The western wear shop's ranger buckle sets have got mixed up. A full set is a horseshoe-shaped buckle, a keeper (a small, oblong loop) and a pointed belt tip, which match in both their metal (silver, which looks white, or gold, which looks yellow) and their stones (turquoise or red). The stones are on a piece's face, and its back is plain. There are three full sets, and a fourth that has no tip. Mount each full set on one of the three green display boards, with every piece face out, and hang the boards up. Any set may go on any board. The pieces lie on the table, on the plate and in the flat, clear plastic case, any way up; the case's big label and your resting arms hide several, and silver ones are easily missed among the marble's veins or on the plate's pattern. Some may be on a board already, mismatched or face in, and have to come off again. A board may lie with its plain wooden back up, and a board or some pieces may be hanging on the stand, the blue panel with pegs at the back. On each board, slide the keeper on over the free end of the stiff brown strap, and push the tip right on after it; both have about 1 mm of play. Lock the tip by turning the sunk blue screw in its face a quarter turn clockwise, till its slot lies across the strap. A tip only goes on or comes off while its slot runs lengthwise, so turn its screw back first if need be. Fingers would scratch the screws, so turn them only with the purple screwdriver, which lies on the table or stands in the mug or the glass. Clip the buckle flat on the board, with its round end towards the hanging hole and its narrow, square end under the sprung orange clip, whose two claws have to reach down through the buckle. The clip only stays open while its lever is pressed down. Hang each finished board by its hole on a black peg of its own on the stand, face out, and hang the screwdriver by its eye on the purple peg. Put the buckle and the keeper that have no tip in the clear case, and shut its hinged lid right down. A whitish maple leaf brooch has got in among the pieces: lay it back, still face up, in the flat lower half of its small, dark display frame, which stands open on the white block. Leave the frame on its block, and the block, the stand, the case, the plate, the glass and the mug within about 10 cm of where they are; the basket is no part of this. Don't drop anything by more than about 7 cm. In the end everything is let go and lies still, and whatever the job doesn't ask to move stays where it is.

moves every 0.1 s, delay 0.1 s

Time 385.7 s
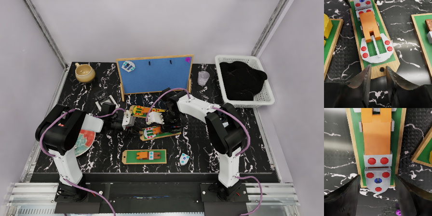C557 R518718359475597495480499598054 L482716353595530496494504400022

L496511495496499503500
L497508496497499503500
L498505497497499502500
L497497500498498504500
L496489503498496505500
L493482521497485512500
L491475539496474519500
L491470555496464519500
L492466566497459516500
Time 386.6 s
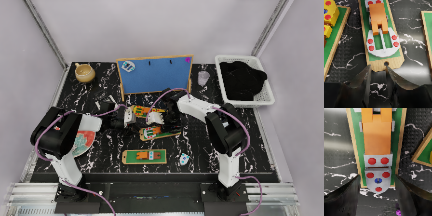C557 R518718358475597495480499598054 L479716357590542507508499400022

L491463569497451509540
L488460572496444504540
R501500498499500500500 L487449573498439495540
R502500496498500499500 L488434576504437488523
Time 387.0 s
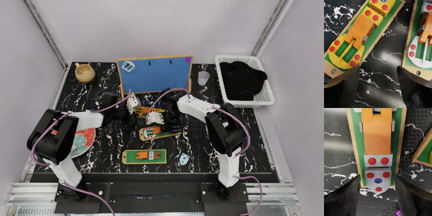C557 R518718358475597495480499598054 L475713373572558538550496413063

R504487494497500499500 L489422574509438480519
R506473491496499498500 L489415569513440475508
R503459497499499500500 L488409563517442469500
R498447507503499503500 L487404558520444465500
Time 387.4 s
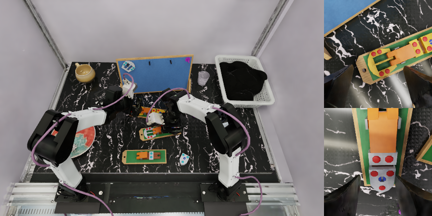C557 R519717357477597492479503598054 L471705389544556570588490453083

R497454508505499504500 L485399551523446460500
R498465506504500504500 L484396546527449457500
R501478501 L484399537529453455500
R501485501 L484403530530458455500
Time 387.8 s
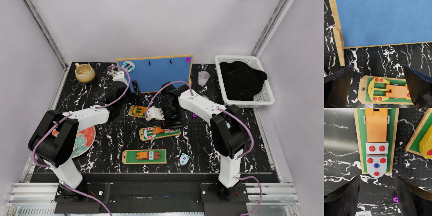C557 R518709358476597495478500598054 L467692400514540590595470498083

R500485503 L490415522526468460500
R499485504502500502500 L495425516523478465500
R499485504502500502500 L499437512519486474500
R498488503502500502500 L501446508516492482500
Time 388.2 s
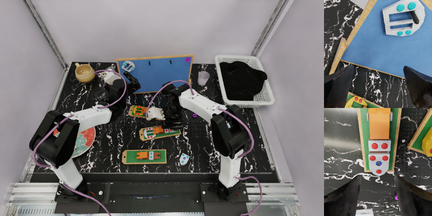C557 R519708358476597494479501598054 L464681405494526596580444520083

R499493501 L502451507514496487500
L503453506513498490500
L504454506513498491500
L503454506513499492500
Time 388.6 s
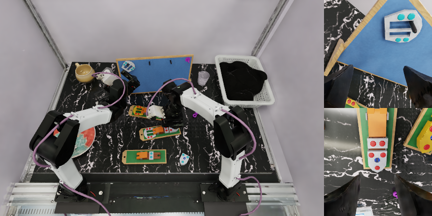C557 R519705358475597495479499598054 L464679406492524597575438522083

R499502501 L503457505512499493500
R499502501 L502467502509500495500
L501480500505500497500
R500502500 L501495499
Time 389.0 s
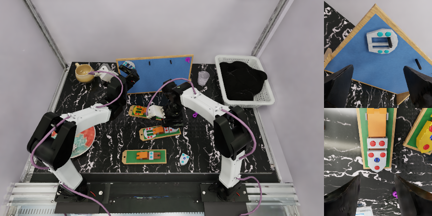C557 R519704358475597495479499598054 L465668408492514599571431516083

R500503500 L501505499
R500503500 L501508499497500502500
R500502500 L500508500498500502500
R500502500 L500508500498500502500
R500502500 L500508500
R500502500 L500508500
R500502500 L500508500
R500502500 L500508500
R500502500 L500507500
R500502500 L500507500
L500507500
L500507500
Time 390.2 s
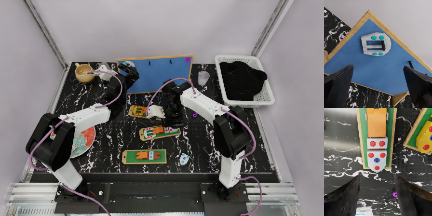C557 R519705358475597495479500598054 L465666407492512599570430514083

L500506500
L500504500
L499502500
hold
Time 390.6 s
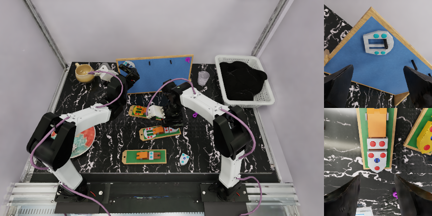C557 R519705358475597495479500598054 L465667408491513599571431515083

hold
L498501508
L497501516500499500500
L497500524
L498496530502499499500
L495492528503499499500
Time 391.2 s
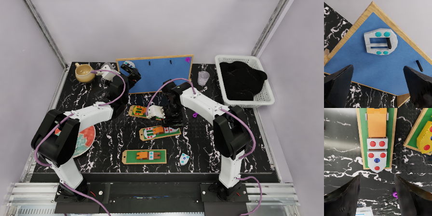C557 R519705358475597495479500598054 L466670411491515598572432517083

L494492525503499499500
L496492516
L497490511503500498500
L498489506503501498500
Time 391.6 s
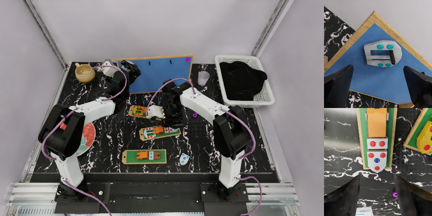C557 R519705358475597495479500598054 L465672417488515598572433519083

L498488506503501498500
L498488506503501498500
L498488506503501498500
L498489505
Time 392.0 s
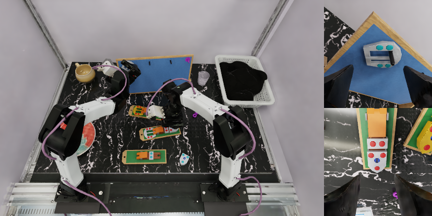C557 R519705358475597495479500598054 L465671417489514598572433518083

L499493503
L500496501
L501497500
L500497500
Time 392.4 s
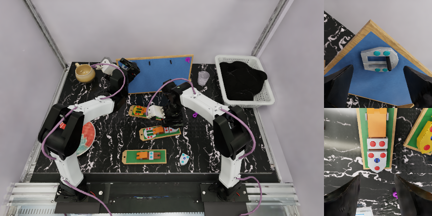C557 R519705358475597495479500598054 L464669418489513599571432517083

L500497500
L500497500
L500498500
L499498500
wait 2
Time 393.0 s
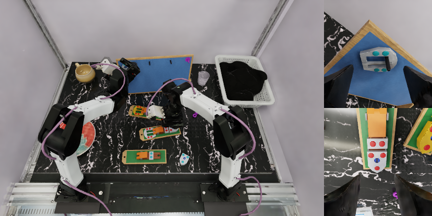C557 R519705358475597495479500598054 L464669418490513599571431516083

hold
L500500501
L501500502
L501501503
L502501504
L502503505
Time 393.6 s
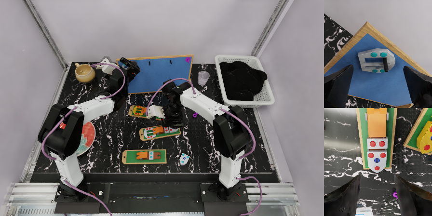C557 R519705358475597495479500598054 L464668419490512599571431516083

L501505505
L500506504
L500506503
L500505502
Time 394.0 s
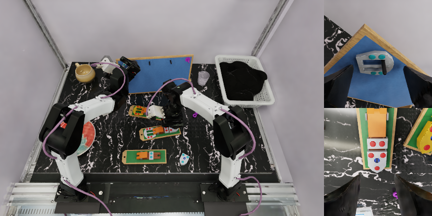C557 R519705358475597495479500598054 L465668420490511599571431515083

L501505502
L501505501
L501506501
L500506501
L500504500
L500502500
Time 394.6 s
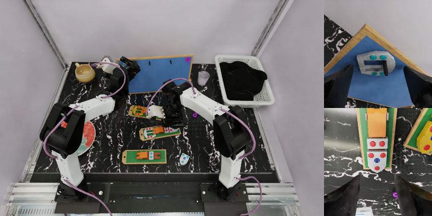C557 R519705358475597495479500598054 L465669420489512599571431516083

hold
hold
hold
L500501500499500500462
L500501500499500500462
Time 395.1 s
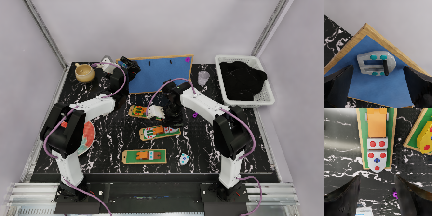C557 R519705358475597495479500598054 L465669420489512599571431516078

L500501500499500500473
L500501499499500500489
L500501499499500500489
L500501499499500500489
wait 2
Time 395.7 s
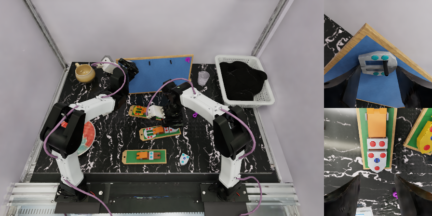C557 R519705358475597495479500598054 L465669420489512599571431516057

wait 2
L500500499
L499499499
L501497494
L503495489
L503495484
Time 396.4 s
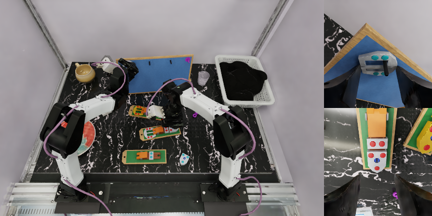C557 R519705358475597495479500598054 L465669420489513599571431517057

L503493480
L502492477
L502492476
L502492476
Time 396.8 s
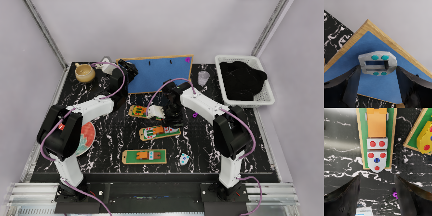C557 R519705358475597495479500598054 L465668417490515598571432517057

L503492477
L503493480
L503493484
L501493488503499499490
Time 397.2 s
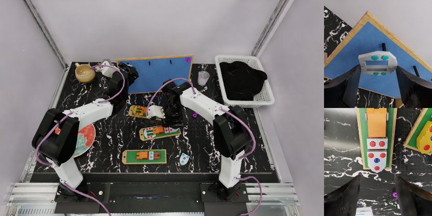C557 R519705358475597495479500598054 L466668412491515598572433517057

L499492491503499499490
L498492492503499499490
L499490493504499498490
L499490493504499498490
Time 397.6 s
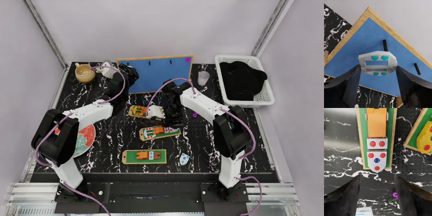C557 R519705358475597495479500598054 L466668411491516598572433518057

L499490493504499498490
L500489495504499498490
L501488498504499498490
L501491500504499499490
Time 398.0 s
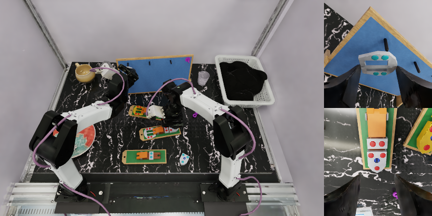C557 R519705358475597495479500598054 L465668409490515598572433517057

L500496501
hold
hold
L500503500
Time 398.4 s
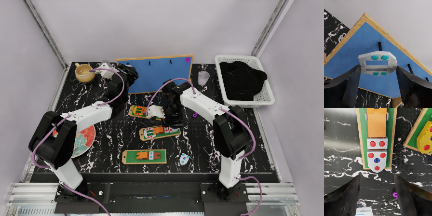C557 R519705358475597495479500598054 L466665410490512599570431516057

L500504500
L500504500
L501504500
L501503500
